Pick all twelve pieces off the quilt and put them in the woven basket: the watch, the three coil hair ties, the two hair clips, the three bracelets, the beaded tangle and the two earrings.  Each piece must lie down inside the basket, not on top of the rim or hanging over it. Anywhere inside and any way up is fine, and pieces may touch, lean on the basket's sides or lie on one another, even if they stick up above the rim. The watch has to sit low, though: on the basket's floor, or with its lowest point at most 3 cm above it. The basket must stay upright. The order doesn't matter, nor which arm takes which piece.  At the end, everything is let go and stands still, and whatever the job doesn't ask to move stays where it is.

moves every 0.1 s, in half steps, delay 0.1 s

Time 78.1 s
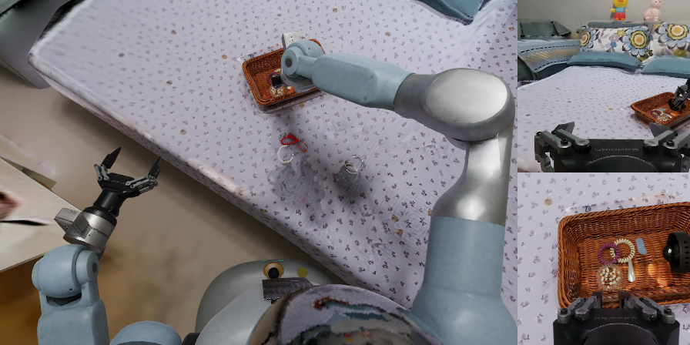C570 R516709398492591541597498523022e580600310 L428667327525526593597499475104e419677171

R493510426496510503500
R495518426496510501500
R500520429496510501500
R501522433496510501500e538538495
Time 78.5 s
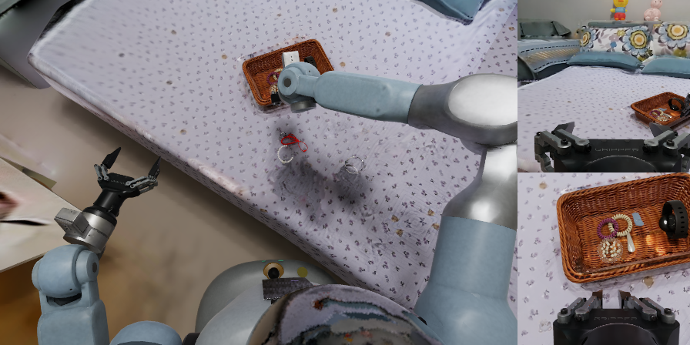C570 R516711384495591540599499515022e587601309 L428667327525526593597499475104e419677171

R503524435498510500500e540552494
R496532432496510503500
R497532434496510501500
R499518462498506500500e516534496
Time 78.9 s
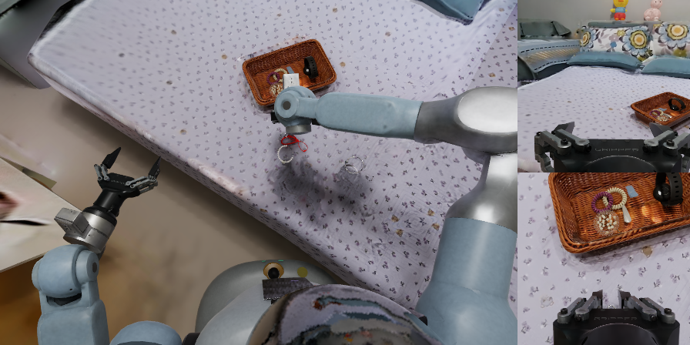C570 R517717372499592540600499506022e593608308 L428667327525526593597499475104e419677171

R501518465498506500500e520542495
R503520463498508502500
R498522458498506500500
R501510478
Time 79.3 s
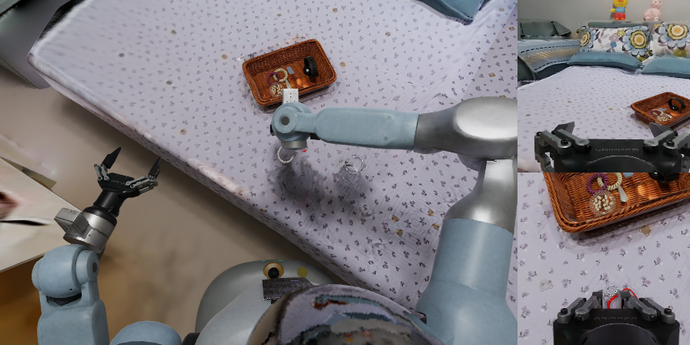C570 R517721363501592539600499501022e595615307 L428667327525526593597499475104e419677171

R501508482498502500500e511530494
R501510482498504500500e513536494
R501514478
R500508484500504502500
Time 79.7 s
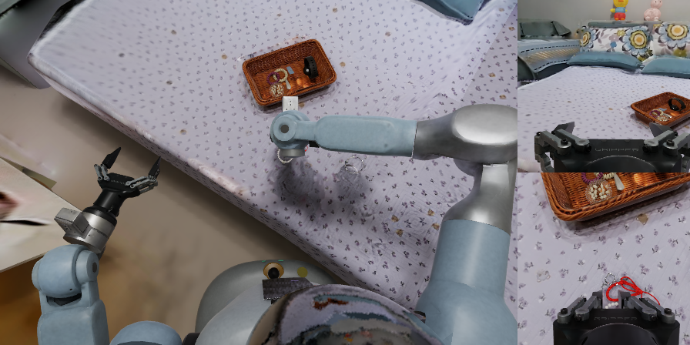C570 R517723360502593538600498499022e596619307 L428667327525526593597499475104e419677171

R502504488
R502506488
R502506488498502500500
R503506490498504498500e502518498
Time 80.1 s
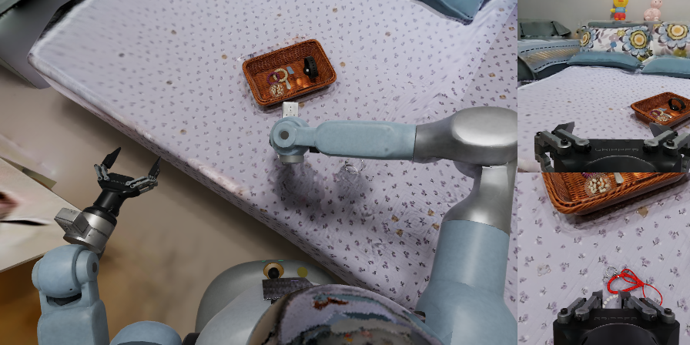C570 R517725357502593538600499497022e597620306 L428667327525526593597499475104e419677171

R503504495e502516498
R500502498
hold
hold
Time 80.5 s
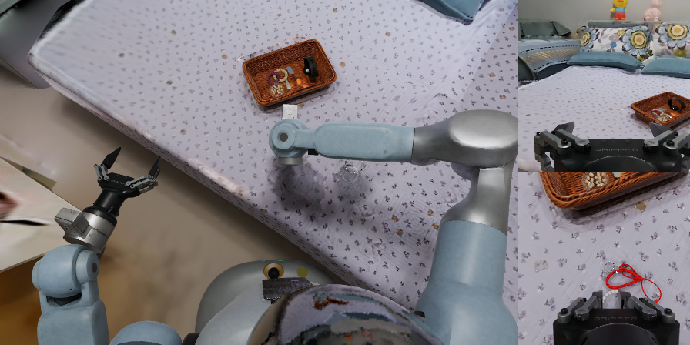C570 R518725356503593537600498496022e597622306 L428667327525526593597499475104e419677171

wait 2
R499502506
R497506510
R497506510
R497506508
R497508510
